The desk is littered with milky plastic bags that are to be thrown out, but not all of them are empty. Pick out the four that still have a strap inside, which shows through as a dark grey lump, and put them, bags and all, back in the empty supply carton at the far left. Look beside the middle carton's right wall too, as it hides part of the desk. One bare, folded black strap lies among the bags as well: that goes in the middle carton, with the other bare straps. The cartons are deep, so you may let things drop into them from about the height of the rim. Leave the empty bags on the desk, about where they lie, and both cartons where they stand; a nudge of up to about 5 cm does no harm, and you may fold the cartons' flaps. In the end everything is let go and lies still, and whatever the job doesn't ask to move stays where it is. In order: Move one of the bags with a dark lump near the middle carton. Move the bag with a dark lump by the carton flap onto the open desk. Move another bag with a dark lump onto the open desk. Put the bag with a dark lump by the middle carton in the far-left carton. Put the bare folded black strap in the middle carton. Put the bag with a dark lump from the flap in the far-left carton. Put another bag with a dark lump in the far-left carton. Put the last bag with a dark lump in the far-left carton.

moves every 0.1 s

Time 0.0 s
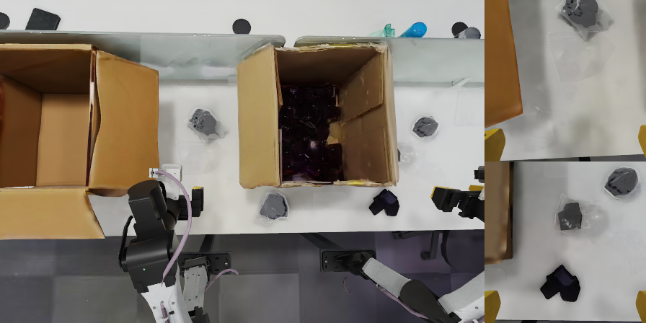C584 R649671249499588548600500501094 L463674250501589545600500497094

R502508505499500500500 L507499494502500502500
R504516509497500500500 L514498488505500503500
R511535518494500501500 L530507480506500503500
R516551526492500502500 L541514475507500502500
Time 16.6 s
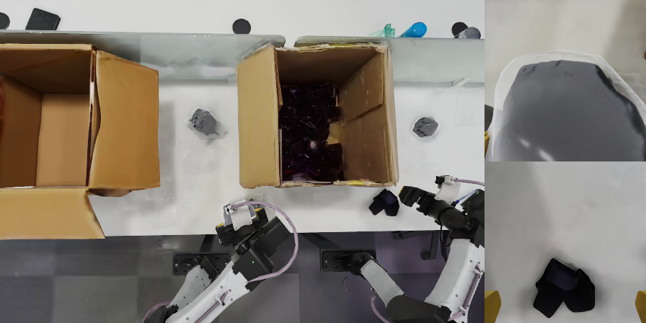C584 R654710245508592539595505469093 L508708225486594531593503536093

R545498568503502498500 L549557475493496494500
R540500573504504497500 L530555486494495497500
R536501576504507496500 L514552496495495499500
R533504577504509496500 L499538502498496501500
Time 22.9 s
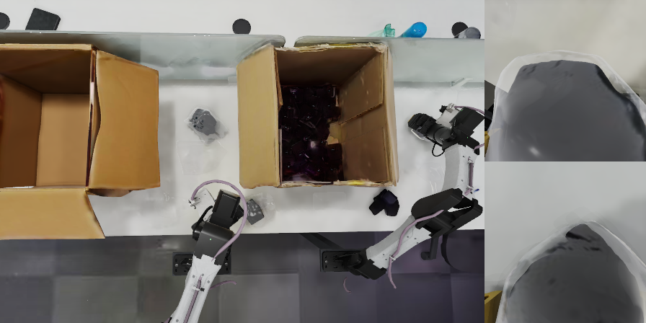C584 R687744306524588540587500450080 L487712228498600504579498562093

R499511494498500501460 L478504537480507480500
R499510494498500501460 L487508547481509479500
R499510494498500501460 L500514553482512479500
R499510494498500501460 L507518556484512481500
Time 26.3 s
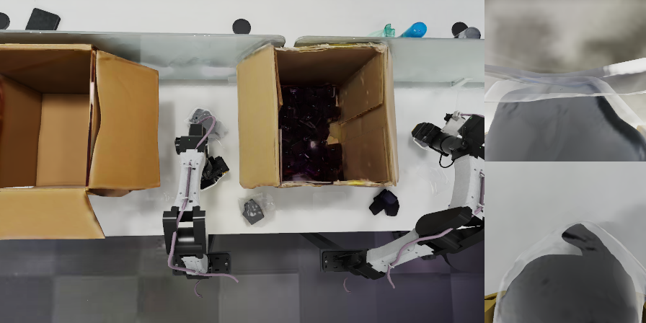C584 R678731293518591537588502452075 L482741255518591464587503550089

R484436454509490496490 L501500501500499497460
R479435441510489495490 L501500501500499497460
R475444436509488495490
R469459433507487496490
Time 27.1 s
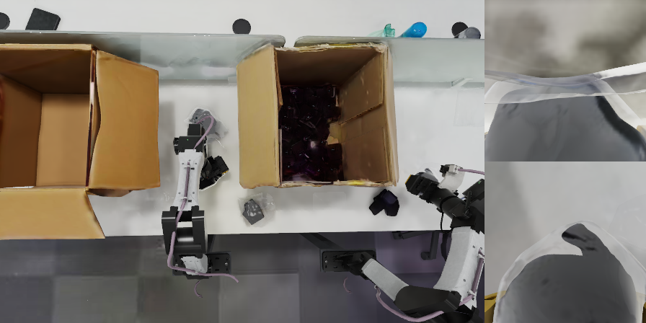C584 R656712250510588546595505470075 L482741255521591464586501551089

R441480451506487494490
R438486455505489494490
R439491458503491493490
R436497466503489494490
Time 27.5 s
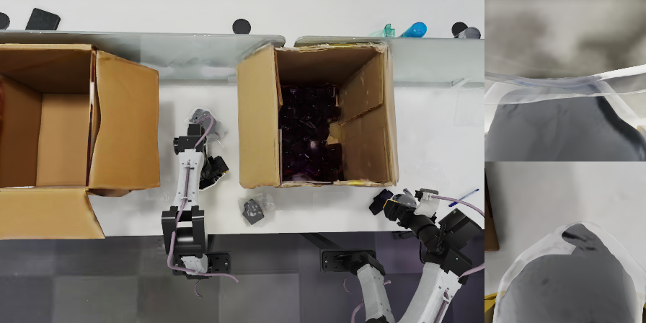C584 R634710234507586550599502483075 L482741255521591464586500551089

R435500472502488496490
R439503479501488498490
R444503484501488500490
R449503490501489501490
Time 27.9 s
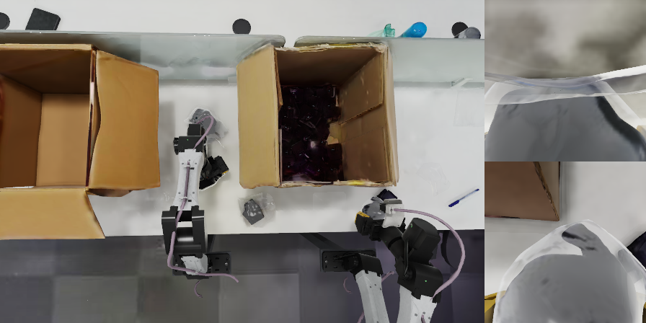C584 R610711228495586552600501508075 L482741255521591464586500551089

R451504493500489502490
R452508495498490501490
R452511497496490500490
R449512499497491499490
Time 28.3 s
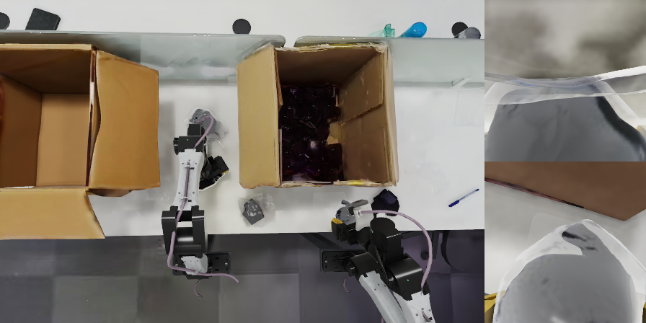C584 R590715225482588544595504531075 L482741255521591464586500551089

R447513500499491498490
R443515499502493498490
R441520499503494498490
R445530500504496497490
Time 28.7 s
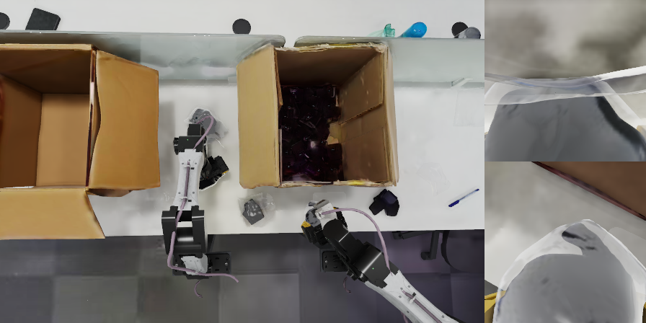C584 R567723224475589537587504549075 L482741255521591464586500551089

R450536502504498496490
R470539506503501497490
R486539511502503499490
R499530511502504500490
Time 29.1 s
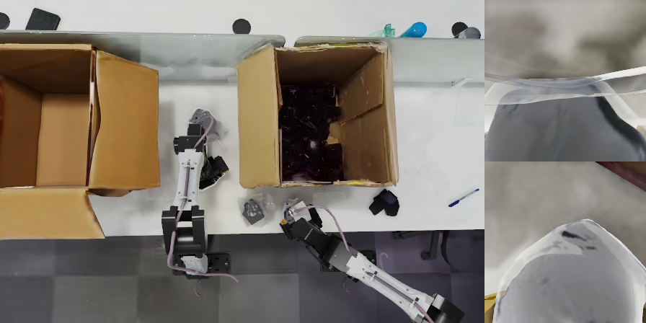C584 R555738224476590536585502552075 L482741255521591464586500551089

R502521509502503499490
R503509508503502499490
R503503509504503499490
R504498508505503500490
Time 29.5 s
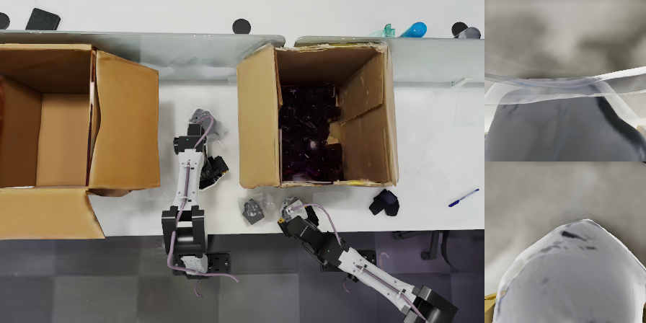C584 R554744225476590536585501552075 L482741255521591464586500551089

R505497508504503499490
R505496506504502499490
R505496506503502499490
R505496506503502499490
R505496506503502499490
R505496506504502499490
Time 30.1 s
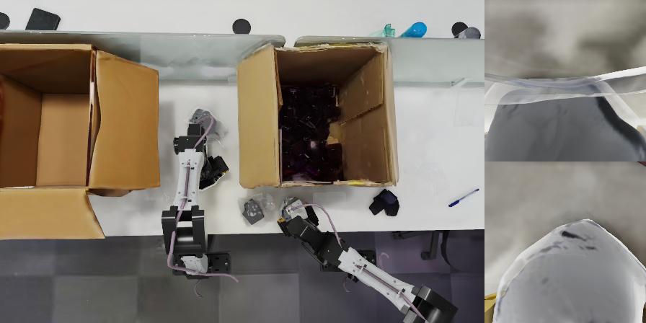C584 R554744225476590537585501552075 L482741255521591464586500551089

R505496506504502499490
R505496506503502499490
R504496505503502500490
R503496505503502500490
R503496505503502500490
R503496505503502500490
R503496505503502500490
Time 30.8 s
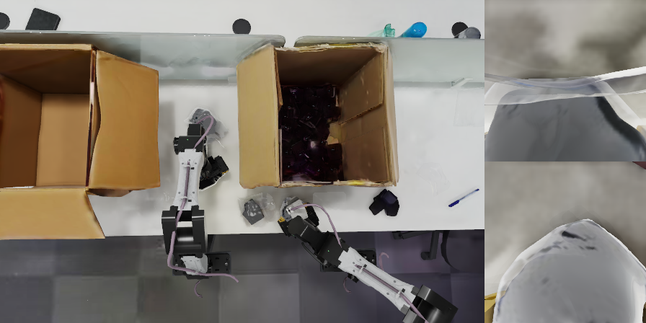C584 R555744225477590538586500552075 L482741255521591464586500551089

R503496505503502500490
R503496504
R501496503
R500496503
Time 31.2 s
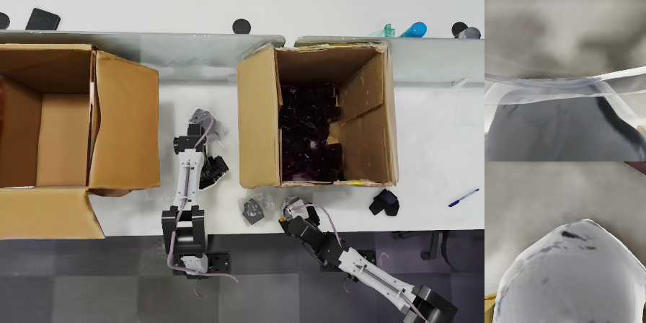C584 R556744226479590539586498551075 L482741255521591464586500551089

R499496503
R499496502
R498496502
R498496502
R498495502
R498496502
R498495502
R498495502
R498496502501500502520 L500489499501498499490
R498495502501500502520 L500478498503495498490
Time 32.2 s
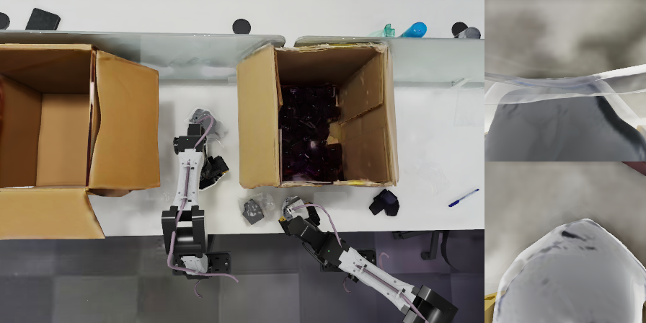C584 R556744226479589539586498550085 L482740255522590463586500551089

R498496502501500502517 L502475489501491497490
R498496501 L504472481500487496490
R494479501503500504500 L507476470497484494490
R490461502505500508500 L510482462494481493490
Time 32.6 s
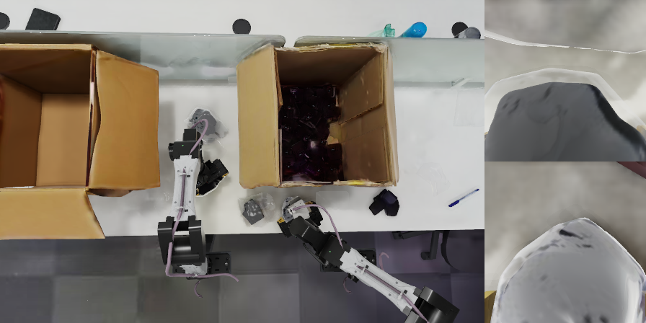C584 R557742225479589540586498550093 L483735250530588464580497560089

R497445494504502509500 L511491462493481493514
R502435488502503510500 L511495465493481494505
R520437490497514513500 L509498475496485495500
R533443496492524517500 L506499482497488496500
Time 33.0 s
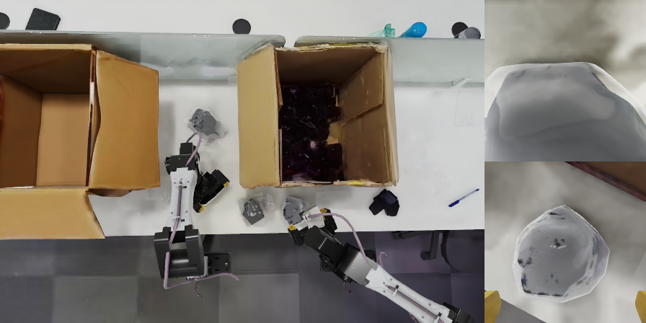C584 R565726221479589540591503542093 L486736240541583463570498572093

R543453502489532518500 L500506488497494499500
R545460503489534518500 L495512489495498502500
R543469503490535517500 L494512492496499502500
R542475502491534515500 L494513492496499502500
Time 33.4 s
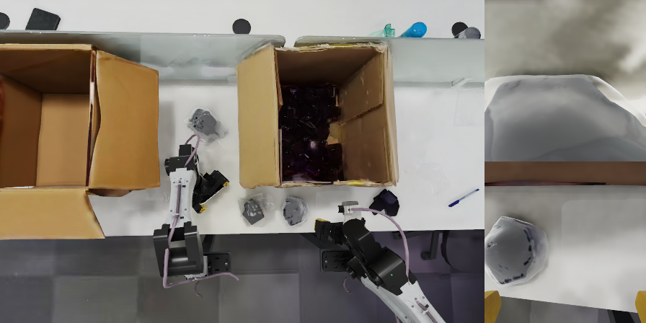C584 R585717222485592537599516499093 L486739240543582463567498574093

R541483503489534513500 L494511492497499502500
R541489504488533510500 L495509492497500502500
R541489506490532510500 L495508491497500502500
R541490507492532510500 L495508492497500502500
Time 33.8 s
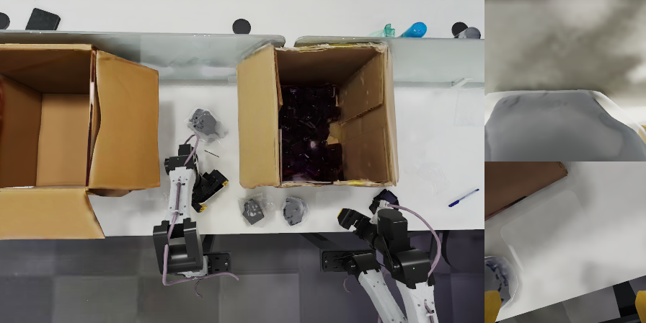C584 R601716223494595530589519459093 L486741241543582463567498574093

R543489507494533510500 L497507491496500501500
R545489508495533509500 L500505490496500501500
R550490510496534509500 L500505490496500501500
R553492512496535509500 L499505490496500501500
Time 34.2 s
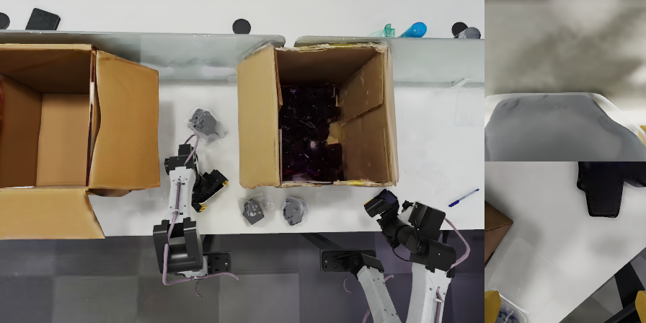C584 R622716224499598520556517419093 L486741241543582463567498574093

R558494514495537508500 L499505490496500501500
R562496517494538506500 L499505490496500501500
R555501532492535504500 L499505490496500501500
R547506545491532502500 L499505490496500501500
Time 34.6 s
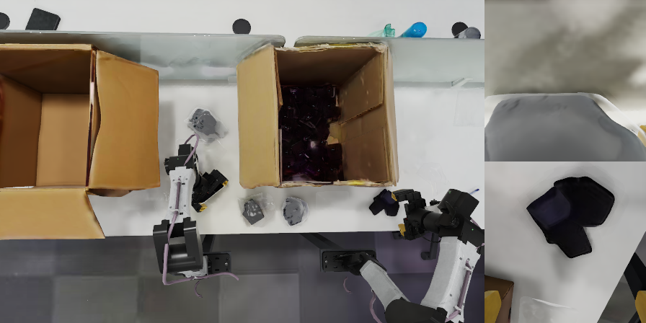C584 R640718230498600508520509402093 L486741241543582463567498574093

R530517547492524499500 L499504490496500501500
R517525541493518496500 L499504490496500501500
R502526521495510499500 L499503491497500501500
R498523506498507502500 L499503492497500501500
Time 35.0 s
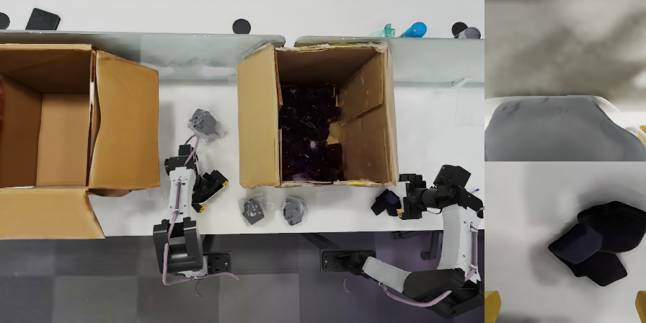C584 R646727241499600500503500400093 L486742240543582463567498574093

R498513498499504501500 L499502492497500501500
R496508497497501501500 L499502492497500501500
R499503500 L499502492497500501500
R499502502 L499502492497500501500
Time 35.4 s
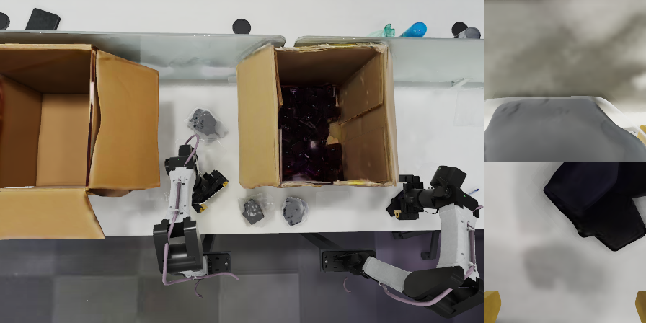C584 R645729240499600499501499400093 L486742240543582463567498574093

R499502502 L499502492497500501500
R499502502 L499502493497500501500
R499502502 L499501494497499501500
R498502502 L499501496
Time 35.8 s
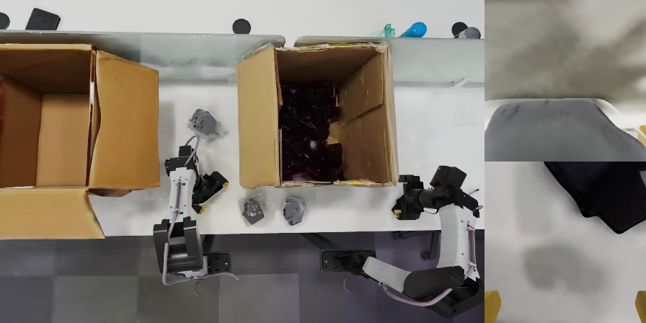C584 R645729240499600499501499400093 L486742239543582462567499574093

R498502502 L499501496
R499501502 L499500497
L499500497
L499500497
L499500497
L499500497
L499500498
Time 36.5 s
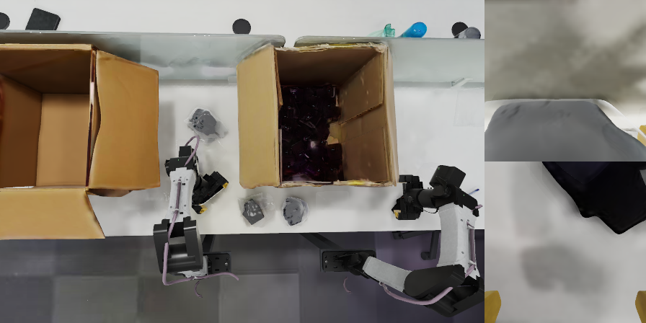C584 R645730239499600498501498400093 L486742239543582462567499574093

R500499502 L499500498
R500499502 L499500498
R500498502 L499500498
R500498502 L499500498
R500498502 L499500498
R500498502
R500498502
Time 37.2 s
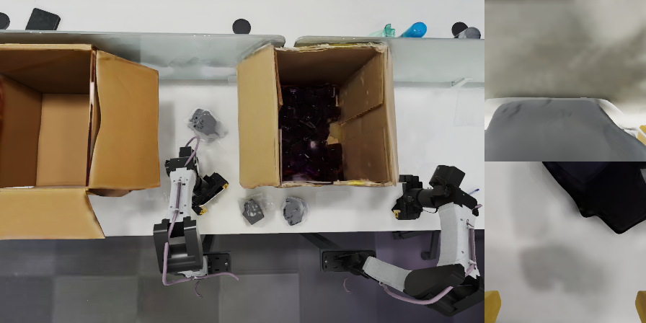C584 R645730239499600497501498400093 L486742238544581460566501575093

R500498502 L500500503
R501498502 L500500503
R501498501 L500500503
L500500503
